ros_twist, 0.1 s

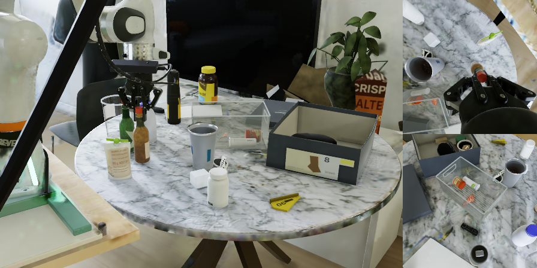R 368 87 146, -10 -10 -99, -71 70 0, 24. Camera -216 -1016 596, 55 75 -38, 81 -59 0

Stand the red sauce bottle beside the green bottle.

twist: {linear: {x: 0.002, y: -0.003, z: 0.004}, angular: {x: 0.00, y: 0.00, z: 0.00}}
gripper: {position: 0.052}
